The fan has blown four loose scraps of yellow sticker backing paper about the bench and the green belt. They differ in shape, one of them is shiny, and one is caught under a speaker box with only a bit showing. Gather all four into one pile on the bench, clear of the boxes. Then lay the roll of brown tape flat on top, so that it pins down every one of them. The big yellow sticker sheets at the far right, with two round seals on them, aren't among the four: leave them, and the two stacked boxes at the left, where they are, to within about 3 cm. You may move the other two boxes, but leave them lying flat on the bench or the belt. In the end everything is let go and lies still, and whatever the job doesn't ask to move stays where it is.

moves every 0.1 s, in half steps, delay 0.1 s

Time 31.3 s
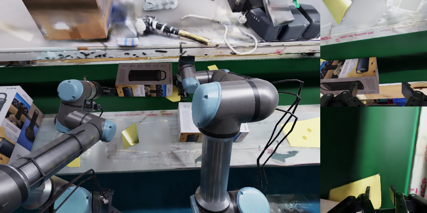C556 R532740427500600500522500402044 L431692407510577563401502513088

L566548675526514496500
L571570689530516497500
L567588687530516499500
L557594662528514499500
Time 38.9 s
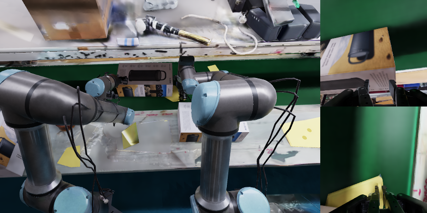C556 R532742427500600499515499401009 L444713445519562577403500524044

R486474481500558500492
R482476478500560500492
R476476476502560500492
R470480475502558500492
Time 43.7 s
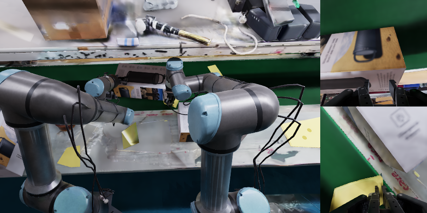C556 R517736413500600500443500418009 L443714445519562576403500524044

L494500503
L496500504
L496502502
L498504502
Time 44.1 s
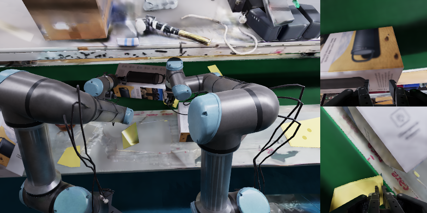C556 R517736413500600500443500418009 L442713446519562577403500524044

L500506500
L500506500
L500506500
hold
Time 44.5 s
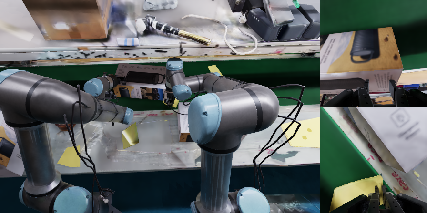C556 R517736413500600500443500418009 L442714446519562576403500524044

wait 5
L500502500
L500504500
L500506500
L500506500
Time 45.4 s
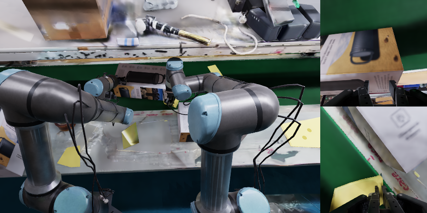C556 R517736413500600500443500418009 L442715446519562576403500524044

L500506500
L500506500
L500506500
L500506500
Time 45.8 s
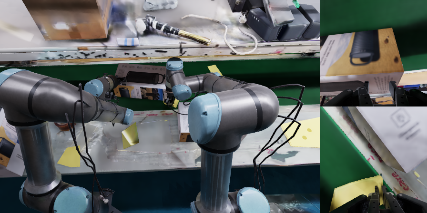C556 R517736413500600500443500418009 L442715446519562577403500524044

L500508500
L500500500
hold
hold
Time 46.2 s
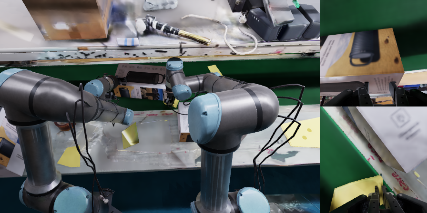C556 R517736413500600500443500418009 L442716446519561577403500524044

hold
hold
L500502500
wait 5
L500508498
L500514496
R493502493500502500492 L500514496
R489502487500504500492 L500514496
R484504480 L500512496
R482506476500506500492 L500510496
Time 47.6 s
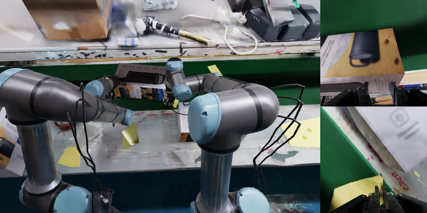C556 R516736413500600500442500418009 L442716446519561577403500524044

R480504474 L500510496
R482504476 L500510496
R484502478 L500510496
R486502481500504500492 L500510496
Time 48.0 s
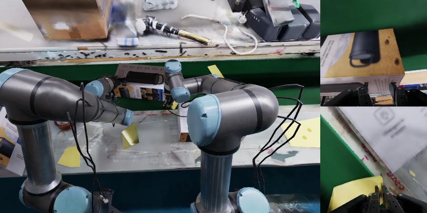C556 R514737410500600500440500420009 L442716446519561577403500524044

R488502481 L498510496
R488502481 L498510498
R490502483 L498510498
R490502483498502500492 L498510498
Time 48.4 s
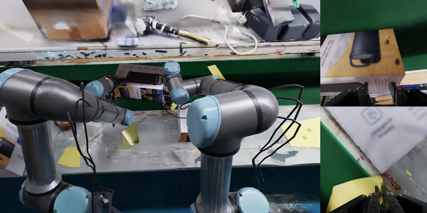C556 R513737408500600500439500421009 L442716446519561577403500524044

R489502485 L500510498
R491502485 L500510498
R491502485 L500510498
R491502485498502500492 L500510498
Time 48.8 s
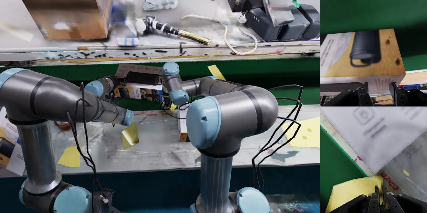C556 R512737407500600500439500421009 L442716446519561577403500524044

R491502487 L500508498
R491502487 L500508498
R493502487 L500510496
R493502487 L500510496
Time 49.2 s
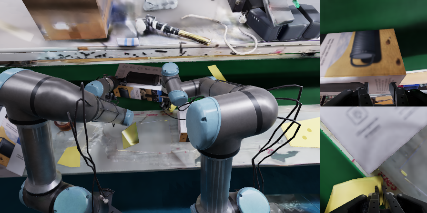C556 R511738406500600500438500422009 L442716446519561577403500524044

R493502487 L500510496
R493502487500502500492 L500508496
R493502489 L500508498
R493500489 L500508498
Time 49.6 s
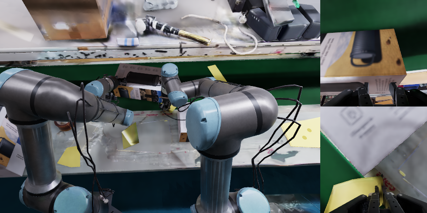C556 R511738405500600500438500422009 L442716446519561577403500524044

R493500489 L500508498
R493500489 L500508498
R495500491 L500510496
R495500491 L500508496
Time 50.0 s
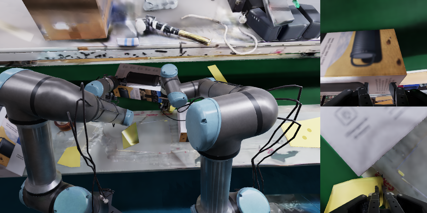C556 R510738405500600500437500422009 L442716446519561577403500524044

R497500494 L500508496
R497500494 L500508496
R497500494 L500508498
R497500494 L500508498
R497500494 L500508498
R497500494 L500510496
R497500494 L501492490
R497500494 L500472482
R498500496 L501470470498500500460
R498500496 L500470462500500500460
R498500496 L500474458500500500460
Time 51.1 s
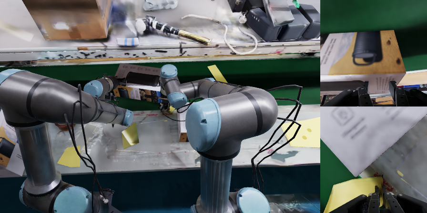C556 R510738404500600500437500422009 L442714443519562576403500524044

R498500496 L500480454
L500482452500500500474
L500484452500500500488
L500484454
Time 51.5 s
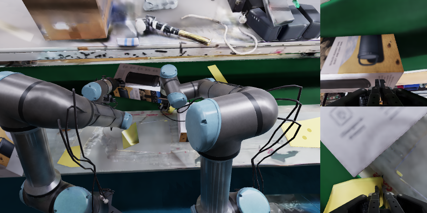C556 R510738404500600500437500422009 L441712438519562576403499524004

L502488462
L501490464
L501492468
L501492468
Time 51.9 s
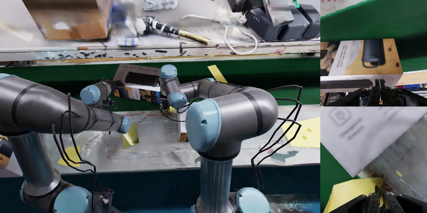C556 R510738404500600500437500422009 L442711433519562576403499525004

L501492470
L501494472
L500494474
L500494476
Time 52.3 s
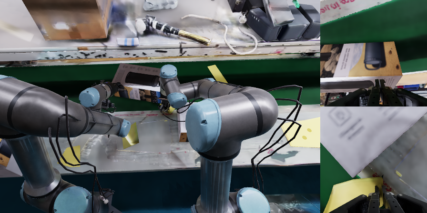C556 R510738404500600500437500422009 L442711429519562576403499525004

L500494478
L500494480
L502494482
L501496484
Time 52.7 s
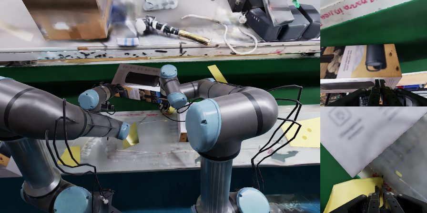C556 R510738404500600500437500422009 L441711426519562576403499525004

L501496486
L501496488
L501496490
L501496490
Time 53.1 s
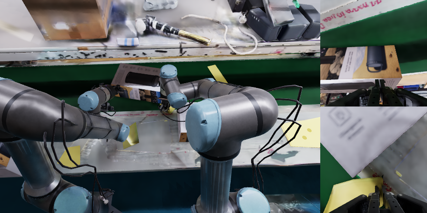C556 R510738404500600500437500422009 L442710425519562576403499525004

L501496492
L501496492
L501496492
L501496492
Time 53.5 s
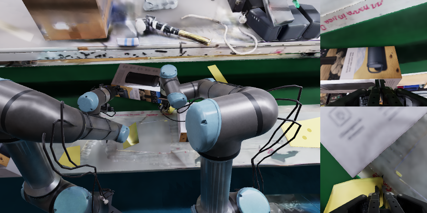C556 R510738404500600500437500422009 L442710424519562576403499525004

L501496492
L501496492
L499494492
L499494492
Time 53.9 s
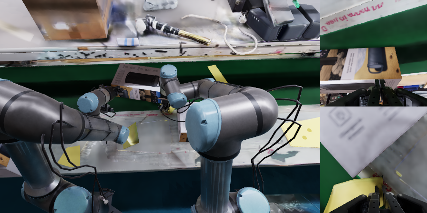C556 R510738404500600500437500422009 L442710423519562576403499525004

L501494492
L501496494
L500496496
L500496498
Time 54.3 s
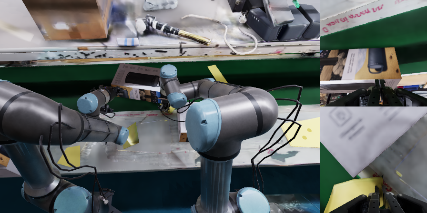C556 R510738404500600500437500422009 L442710422519562576403499525004

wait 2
L528510501500508500496
L597544499500528500514
L680588489500554500500
L752628469500578500500
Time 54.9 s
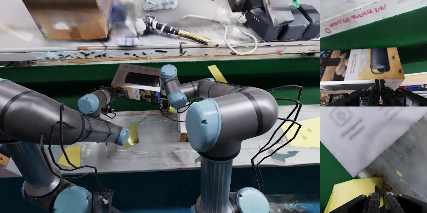C556 R510738404500600500437500422009 L448713422524562575405499530001

L716612468500568500500
L720618450500572500491
L678598448500558500487
L626572460500542500487
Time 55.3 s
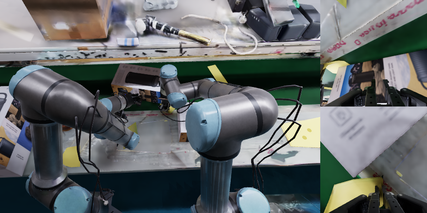C556 R510738404500600500437500422008 L472725418543562566416500555018

L581548471500528500487
L544526484500516500500
L523514492500508500500
L510508497
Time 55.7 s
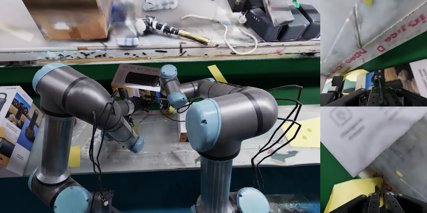C556 R510738404500600500437500422008 L485732414552562559425500566005

L506504499
L502504500
L500502500
hold
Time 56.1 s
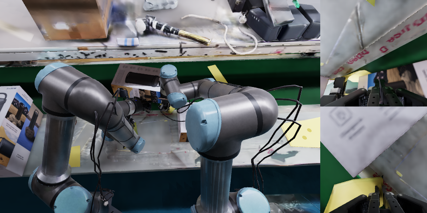C556 R510738404500600500437500422008 L485733414552562559426500567005

hold
L499498512
L500498522
L501498530
L501500534
L501500534
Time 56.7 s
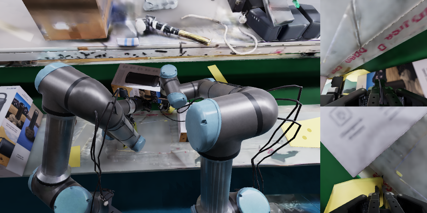C556 R510738404500600500437500422008 L486732416552562559426500567005

L501500532
L499500528
L500502526
L500502524
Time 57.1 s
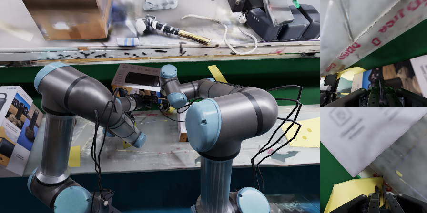C556 R510738404500600500437500422008 L486732420552562559426500567005

L500502522
L498502520
L498502520
L498502518
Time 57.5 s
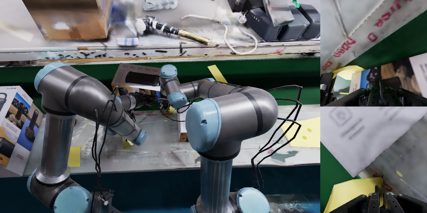C556 R510738404500600500437500422009 L486732422553562559426500567005

L498500518
L497500516
L497500514
L497500512
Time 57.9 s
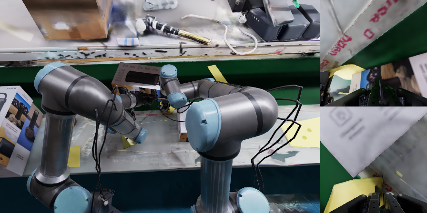C556 R510738404500600500437500422009 L487732424553562558426500567005

L497502512
L497502512
L497502512
L497500510
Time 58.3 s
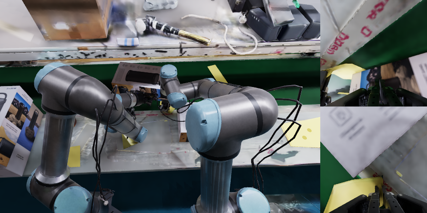C556 R510738404500600500437500422009 L487732425553562559426500567005

L497500510
L497500510
L497500510
L497500510
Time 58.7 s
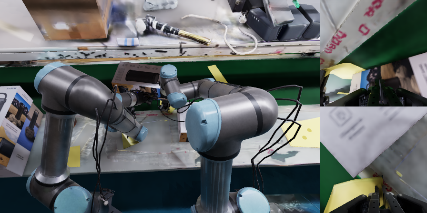C556 R510738404500600500437500422009 L487732426553562558426500567005

L497500510
L497500510
L497502508
L497502506
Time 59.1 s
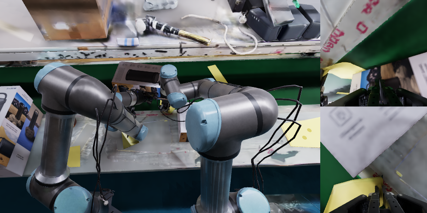C556 R510738404500600500437500422009 L487732427553562558426500567005

L498502504
L498500504
L498500504
L496500502
L496500502
L496500502
R498498496 L497500514
R497498490 L498500526500496500495
R495498486500498500492 L497500536500494500514
R494496481 L498502542500492500500
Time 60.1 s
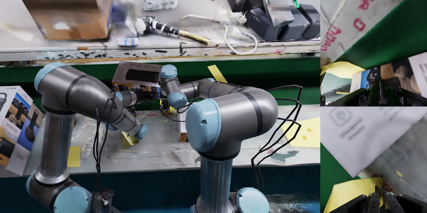C556 R510738403500600500437500422009 L487732429553561559426500567005

R494496483 L497502534500494500500
R496496484500496500492 L497502534500494500500
R495496486 L497500534500494500491
R496496484 L497500534500494500486
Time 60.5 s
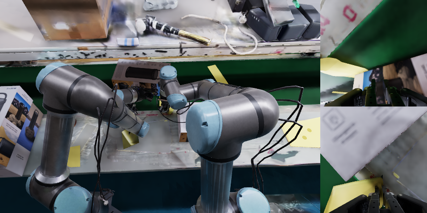C556 R509738402500600500438500422009 L487732433551561560424500565019

R496496484500496500492 L495502534500494502486
R496496484 L495502532500494502486
R495496486 L499500528
R495496487 L498500524
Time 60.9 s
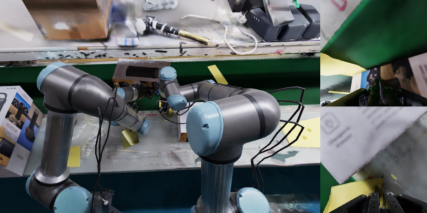C556 R509738400500600500439500421009 L487733437550562561423499564005

R495496489500496500492 L496500522500496500500
R497496492 L496500520
R497496492 L496500520500496500496
R497498492 L496500518500496500514
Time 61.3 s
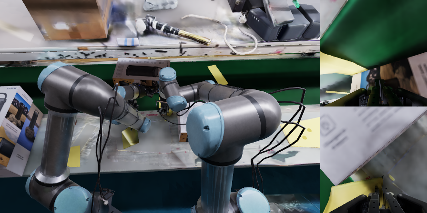C556 R509738399500600499440500420009 L487733439549562561422499563005

R497498492 L496500518
R497498492 L497500516
R497496494 L497500514500496500500
R497496494 L497500514498496500491
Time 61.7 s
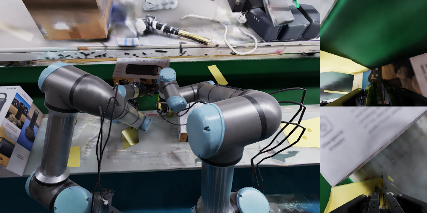C556 R509738398500600499440500420009 L487733441549562562422499562018

R498496496 L497500514500496500486
R498498496 L497500512500496500486
R498498496 L495500512500496500487
R498498496502498500492 L499500510
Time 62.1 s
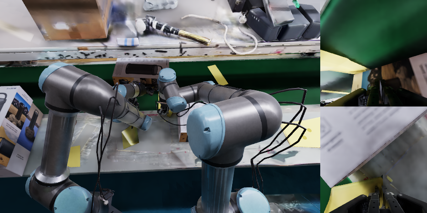C556 R508738397500600499440500420009 L487733443548562562421500561005

R496498496 L499500510
R498498496 L497500510
R498498496 L497500510
R498498496 L497500510
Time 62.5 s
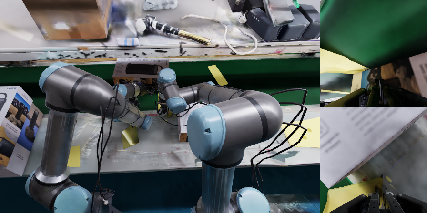C556 R508737397500600500441500420009 L487733444548562562421500561005

R498498496 L497500510
L497500510
L497500508
L497498506
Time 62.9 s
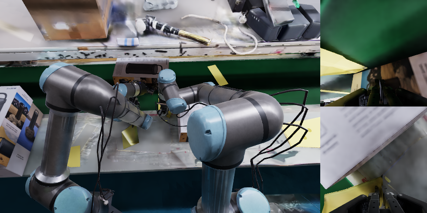C556 R508737396500600500441500419009 L487733444548562563421500561005

L496498504
L496498504
L496498504
L498498504
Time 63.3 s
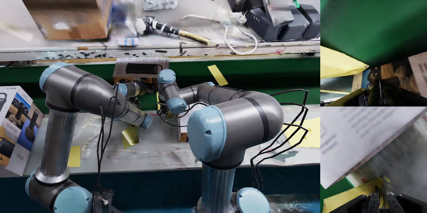C556 R508737396500600500441500419009 L487733445548562562421500561005

hold
hold
hold
hold
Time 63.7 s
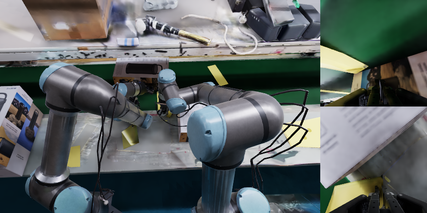C556 R508737396500600500441500419009 L487733445548562563421500561005

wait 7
R499498488
R496496476
R497496472
R494494475 L495490493
R496494484 L489482485
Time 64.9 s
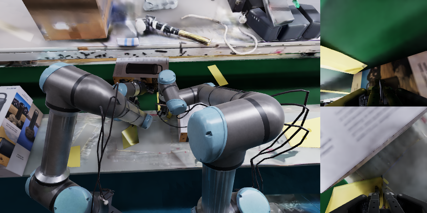C556 R508737394500600500441500419009 L487733445548562563421500561005

R497496490 L486474479
R496496496 L484468474
R498496498 L486468473
R498496500 L486470475
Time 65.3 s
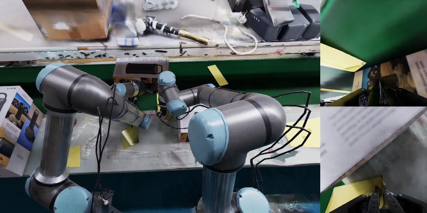C556 R508737393500600500441500419009 L486730443548562563421500561005

R498496500 L488472477
L488474479
L492480483
L491482485500498500540
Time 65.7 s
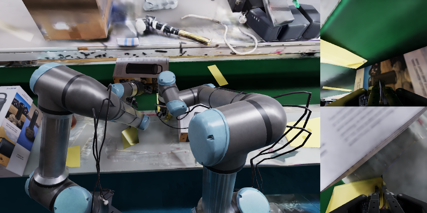C556 R507737393500600500441500419009 L484727440548562563421500561005

L493484485500498500540
L493484485500498500540
L495484486500498500539
L495484487500500500526
